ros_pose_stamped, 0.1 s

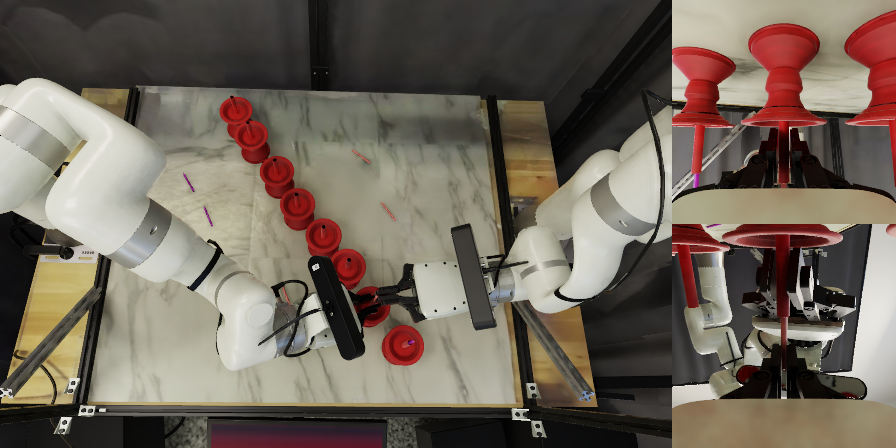R -190 -136 163, -14 99 0, -99 -14 0, 4. L -192 -124 97, 33 -82 -47, 93 37 0, 11. Camera -341 -27 947, 35 -3 -94, 1 -100 3
right_pose: {position: {x: -0.1901, y: -0.1361, z: 0.1635}, orientation: {x: -0.534, y: 0.464, z: 0.534, w: 0.462}}
right_gripper: {position: 0.0039}
left_pose: {position: {x: -0.1917, y: -0.1243, z: 0.0968}, orientation: {x: 0.481, y: 0.708, z: -0.290, w: 0.428}}
left_gripper: {position: 0.0106}

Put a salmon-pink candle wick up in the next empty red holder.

right_pose: {position: {x: -0.1900, y: -0.1362, z: 0.1506}, orientation: {x: -0.536, y: 0.464, z: 0.533, w: 0.462}}
right_gripper: {position: 0.0007}
left_pose: {position: {x: -0.1917, y: -0.1244, z: 0.0967}, orientation: {x: 0.481, y: 0.708, z: -0.289, w: 0.428}}
left_gripper: {position: 0.0078}
